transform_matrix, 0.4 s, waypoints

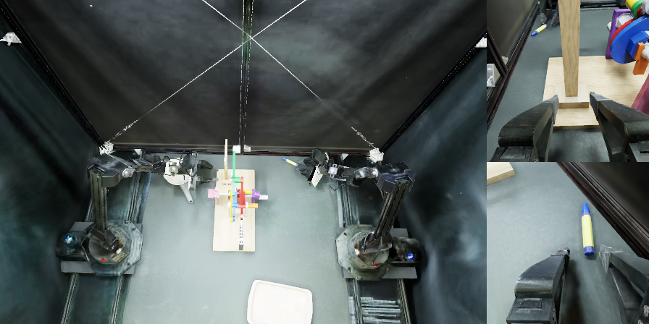R 360 -249 17, 40 76 -51, 88 -47 -2, 30. L 291 101 62, 0 -97 -26, -100 0 0, 34. Camera -218 11 1249, 43 -1 -90, 2 -100 2
right matrix: 0.254 0.881 0.398 0.360 0.439 -0.472 0.764 -0.249 0.862 -0.019 -0.507 0.017; gripper: 0.030
left matrix: 0.004 -1.000 -0.001 0.291 -0.259 0.000 -0.966 0.101 0.966 0.004 -0.259 0.062; gripper: 0.034

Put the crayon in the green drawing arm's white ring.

right matrix: 0.243 0.879 0.409 0.372 0.440 -0.476 0.761 -0.238 0.865 -0.005 -0.503 0.011; gripper: 0.029
left gripper: 0.033
